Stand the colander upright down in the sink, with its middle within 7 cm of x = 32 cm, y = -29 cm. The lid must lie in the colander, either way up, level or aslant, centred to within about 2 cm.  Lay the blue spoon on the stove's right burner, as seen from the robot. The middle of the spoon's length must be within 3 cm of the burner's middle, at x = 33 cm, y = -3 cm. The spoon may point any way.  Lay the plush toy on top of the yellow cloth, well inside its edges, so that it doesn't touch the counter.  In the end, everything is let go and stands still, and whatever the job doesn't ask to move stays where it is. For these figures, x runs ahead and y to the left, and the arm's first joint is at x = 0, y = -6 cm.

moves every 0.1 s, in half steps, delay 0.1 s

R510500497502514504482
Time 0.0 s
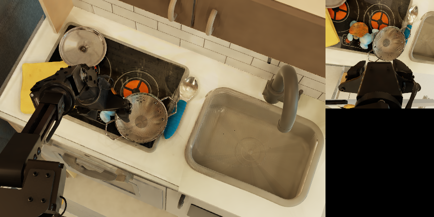C571 R478707318524597501404524512052

R522498496505528508482
R539500489505548514491
R552502482504564518500
R562514483508572521500
R566526483510574521500
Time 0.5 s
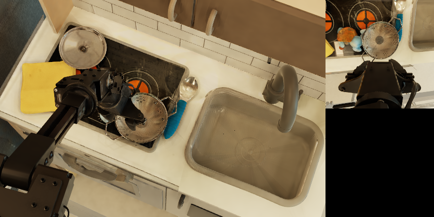C571 R486709314511599497414511550035

R562542483507560517500
R553550488507546513500
R535542491503530508500
R525530492502518504500
R514512501504508502500
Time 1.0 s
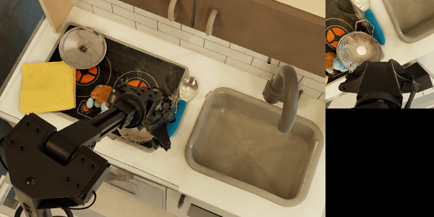C571 R496719311500600499438501578035

R508502501
R506500502
R508498505
R506498502
R506500502
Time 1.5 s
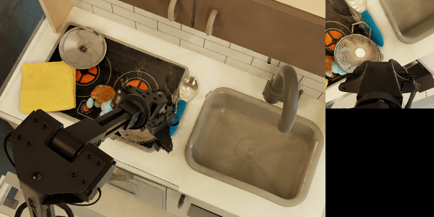C571 R497719311499600499439500579035

R504500502
hold
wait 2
R504518500
R504536500
R500538498
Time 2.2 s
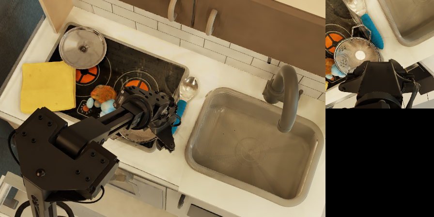C571 R498722311500600501439499579035

R498530498
R500514498498500500465
R500504498498500500465
R500500500500500500481
R498500498500502500491
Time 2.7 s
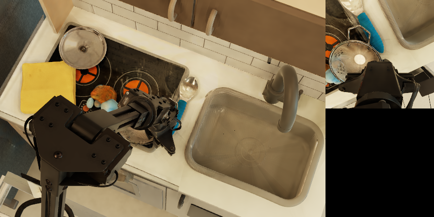C571 R498726311500600500439499579010

R498500498500500500491
R498500498498500500491
R500474500
R500446498
R500444500
R500452502502500498493
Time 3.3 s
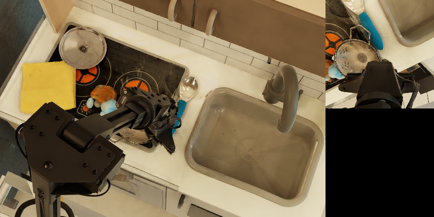C571 R497720311499600500438500579008

R500472500500500498493
R502486502500500498493
R498496498
R500494500
R500494500
R498494500
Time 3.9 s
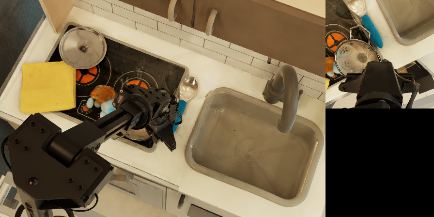C571 R498717311500600500438500579008

R500494500
R500498500
hold
hold
R523504492498500502493
R545508486
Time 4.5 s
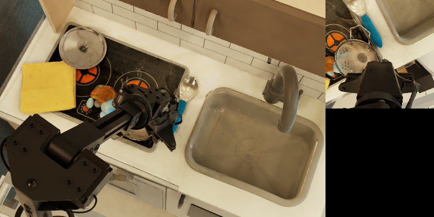C571 R499716311500600500439500579008

R584508477500506502493
R611508467498508504493
R630506463500510502493
R634508463500510502493
R632508463500510502493
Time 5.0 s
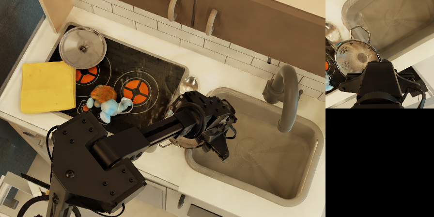C571 R527716305500600500442500581008

R630510463500510502493
R605518469500508502493
R585524473
R552546482
R531564493502500500493
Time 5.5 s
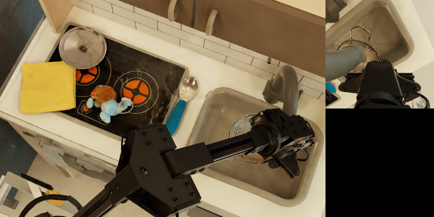C571 R552719299500600500447500585008

R512588495
R506600499
R498588498
R496572498
R500552498
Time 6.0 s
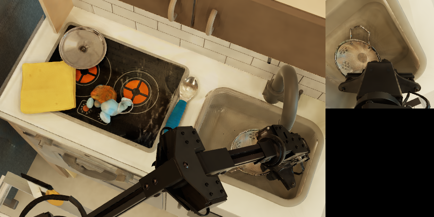C571 R552741298497600498446500584008

R504534500
R500524500502500500522
R496520498502502500522
R494518498500502502515
R498510498
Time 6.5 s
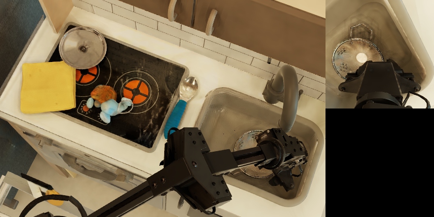C571 R553743299499600500446500584028

R498508498
R498508498
R498506498
R498506498
hold
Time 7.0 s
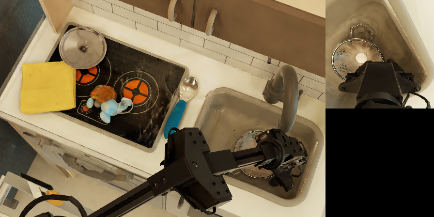C571 R553743299499600500446500584028

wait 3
R498474500
R498448500
R500432500
R500424498
R490426503498494502500
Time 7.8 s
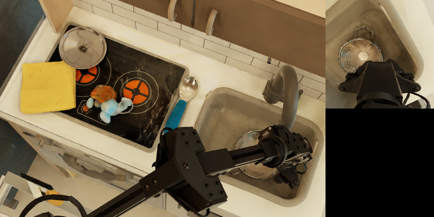C571 R554733299501600501446500584028

R481426508498490502500
R462434519498482502524
R446444528498472500524
R412464539498456500512
R392478545500444498500
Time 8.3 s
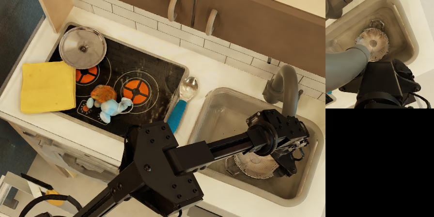C571 R544719302499600500433499575051

R379488552500440498500
R378492548500440500500
R376494546500440500500
R376494548500440498500
R376496548500438498500
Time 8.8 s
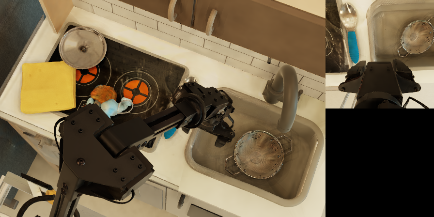C571 R513718314500600501405499532052

R376496548500438500500
R376496546500440500500
R376496546500440498500
R394496541500446498500
R411498535500452498500
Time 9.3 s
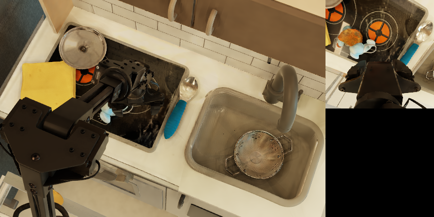C571 R483718326499600501401499484052

R438500523498466498500
R457500514498476500500
R478500504498486500500
R492500501498494500500
hold
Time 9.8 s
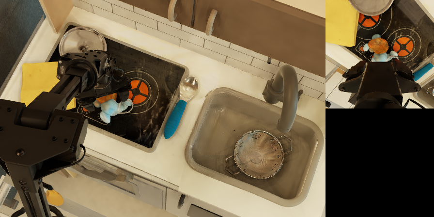C571 R474718328499600500405499469052

hold
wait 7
R504518494500506500500
R509536491500512500500
R511544489498514500500
R511542491498512500500
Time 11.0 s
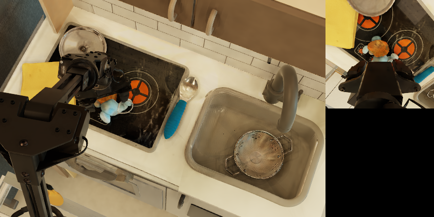C571 R474723329499600500405500470052

R508534495500508500500
R506526497500506500500
R504514498500506500460
R504506498502506500460
R502504498502504500464
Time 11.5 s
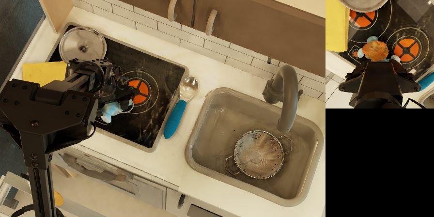C571 R475728328499600499404499472023

R504502500502504498478
R504502500502504498478
R502502500502504500478
R502476500
R502450500
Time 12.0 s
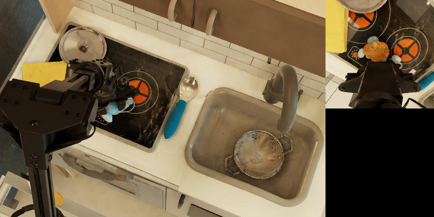C571 R475728328500600500404500472023

R502448500
R500454504
R500474502
R500486502
R498494500
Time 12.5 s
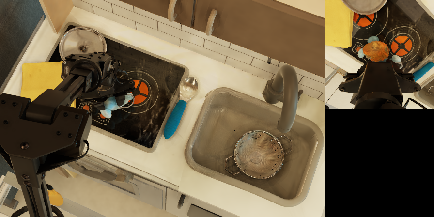C571 R475720328500600500404500473023

R500494500
R500494500
R498496498
hold
hold
hold
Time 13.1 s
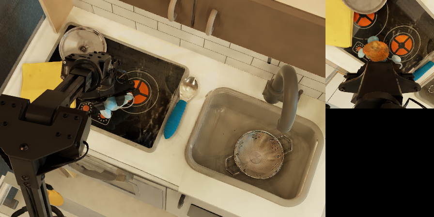C571 R475720328500600499404499473023

hold
R473500506500506500490
R449504512500510500490
R412506521498516500490
R389508527498528500490
R387506531500524498490
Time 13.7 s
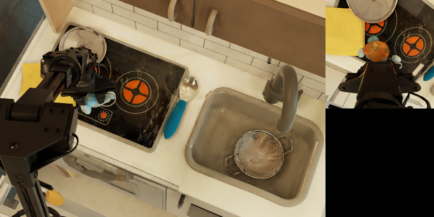C571 R461719331499600500400499494023

R393506527500522498490
R420510521500514500490
R443512515500506500490
R467526507
R483540507502498500490
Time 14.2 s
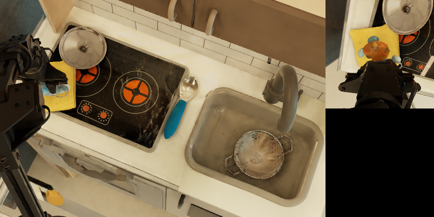C571 R443721336500600500400500508023

R492540505
R496532504
R498518502502500500525
R498508504502500500525
R498508504502498500519
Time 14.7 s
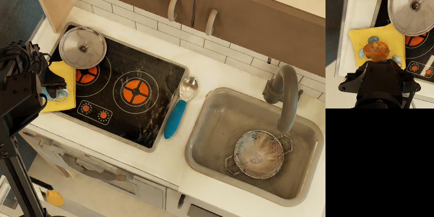C571 R443727336500600499400500508044

R498508504
R498506504
R498506504
R498504502
hold
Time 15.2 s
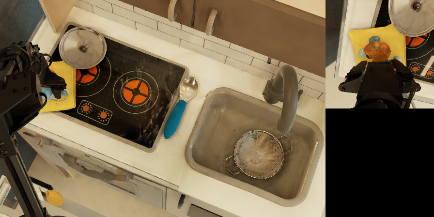C571 R442727336500600500400500508046

hold
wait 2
R498472500
R498444502
R508438501498518502500
R518438505498534506500
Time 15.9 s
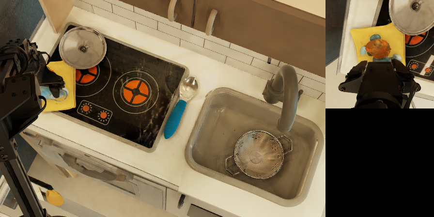C571 R442722336500600500401500511046

R524462504489556511500
R530480505483578515500
R534486505481586514500
R534486505481590516500
R536488503477590516500
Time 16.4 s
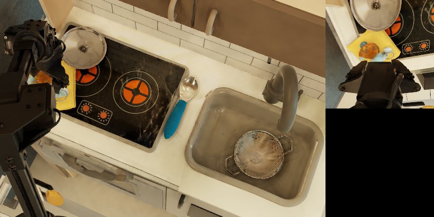C571 R448716338485599493429495570046

R538492503475590516500
R536494505474590518500
R536494507472588520500
R538494507472588520500
R540496507472586520500
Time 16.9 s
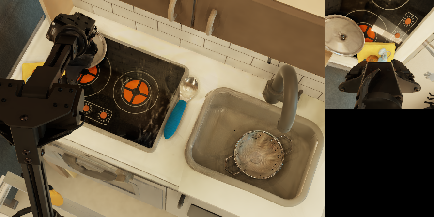C571 R456715339463593492503510599046

R537498509470586524500
R537500513468586525500
R537500515466584525500
R537500515468582527500
R533502519467580531500
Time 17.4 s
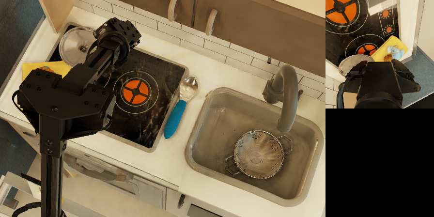C571 R464717343443582505566542562046

R528504522465580533500
R524506526465578537500
R520508530467576539500
R518508528471568534500
R516508521476560528500
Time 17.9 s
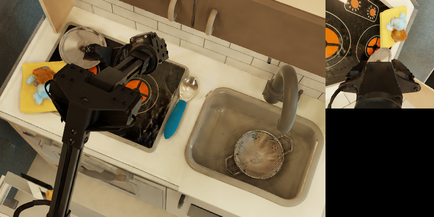C571 R468719350430567526568573493046

R511504515482542521500
R509504507487526513500
R508500503493514507500
R506496502500506502500
R504494502
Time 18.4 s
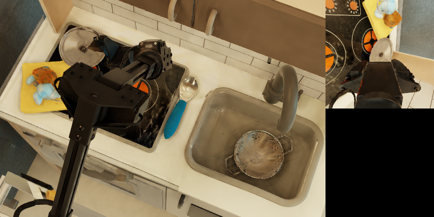C571 R469720353430563535557578473046

R504494502
R506494501
R504494500
R504494500
R502494502
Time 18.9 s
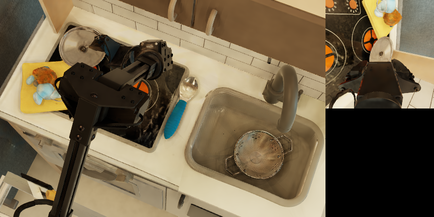C571 R470720353431563535556578472046

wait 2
R498512504
R493524509504498500500
R483528511
R475532508500494498500
R471518510
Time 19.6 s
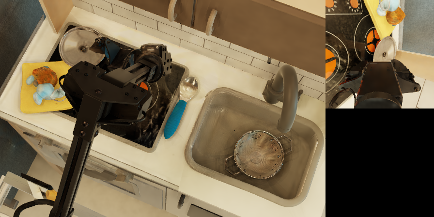C571 R468725354430562536554579471046

R471508512500496500500
R473506512
R475508510
R484506505500498498460
R490506501498498498460
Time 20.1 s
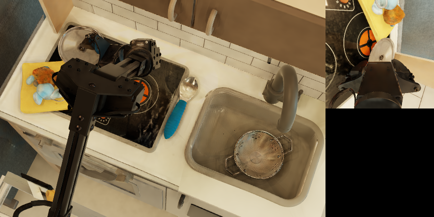C571 R463725357430562536555579472032

R492504499500498500469
R494504499500498500489
R494504498498498500493
R494504498500498500493
R494504499500498500493
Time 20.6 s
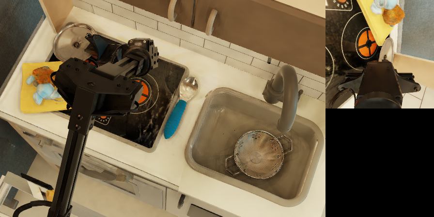C571 R463725357430562536555579472008

R507476489
R516448477
R520442482
R517446487504502500495
R509468491502502502495
R502484494
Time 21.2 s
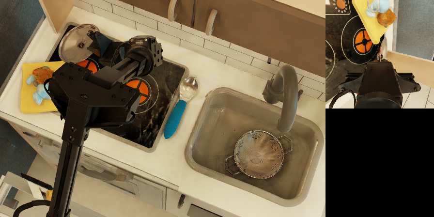C571 R466717354432563537557578472006

R502490498
R502490498
R502490498
R504492498
R502494498
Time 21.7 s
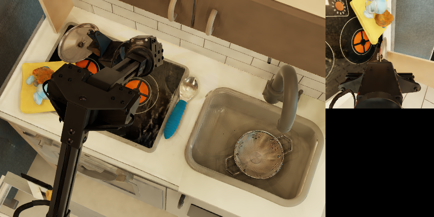C571 R466716354431562537556578472006

R500498500
hold
hold
R509492487505490486496
R518486471512478473496
R534474455520462457496
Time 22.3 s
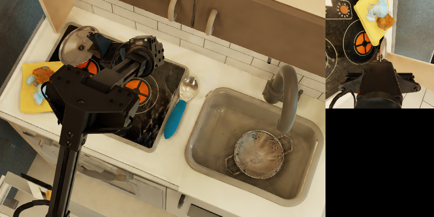C571 R467715351432566532563575479006

R541466439524450448496
R541468437525442444496
R537472439523436442496
R535480445521432444496
R532482451516430447496
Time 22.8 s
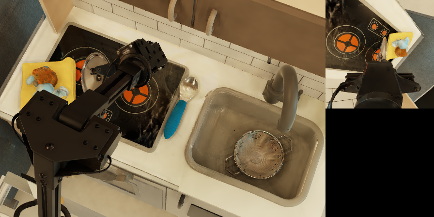C571 R477708333458589514586535536006

R536486457510424451496
R537488463506420452496
R539490467502420456496
R541492469500420458496
R548496476493420461496
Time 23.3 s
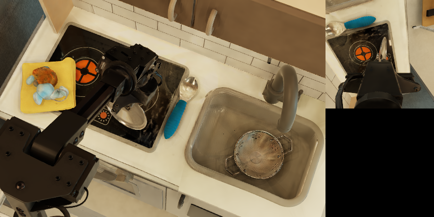C571 R489706321494600498546505588005

R552500478487418463496
R557508485479420466496
R561512489472422470496
R561516491468422471496
R563520489466422471496
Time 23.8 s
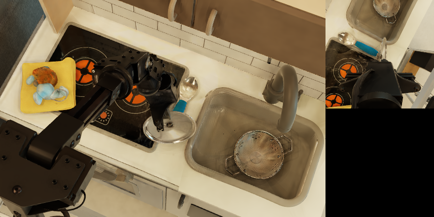C571 R505705316533593485479523595005

R563526489460426475496
R563534487452430476496
R563542489446434477496
R561546493442440477496
R551546494448448480496
